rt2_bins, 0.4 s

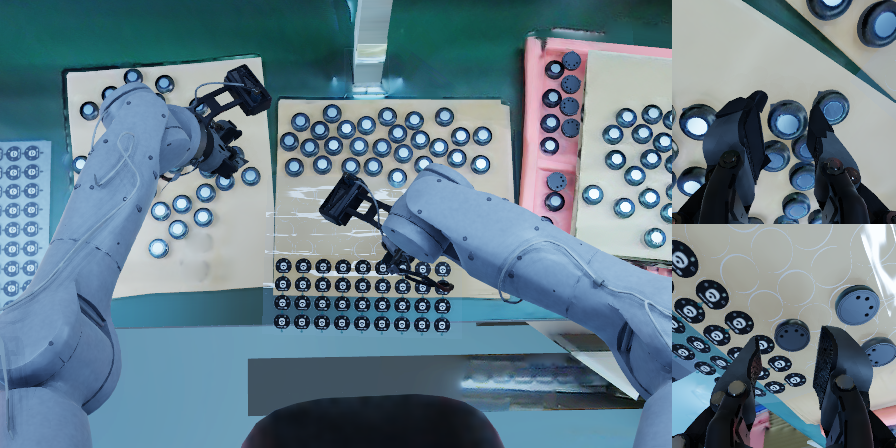R 416 -85 40, 3 7 -100, 83 -56 -2, 40. L 554 161 32, 14 -34 -93, -80 -59 9, 27. Camera 192 12 1292, 20 0 -98, -1 -100 0

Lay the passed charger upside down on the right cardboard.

0 129 129 150 172 114 133 171 117 118 154 88 161 148 226
